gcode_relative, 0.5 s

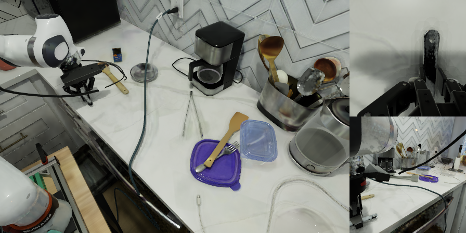R 312 325 13, 0 -5 -100, -100 -1 0, 19. Camera 237 -420 654, 38 51 -77, 80 -60 0

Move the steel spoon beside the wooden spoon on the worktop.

G91 G1 X-0.6 Y0.3 Z3.4 A-0.1 B0.3 C0.1 S37.0
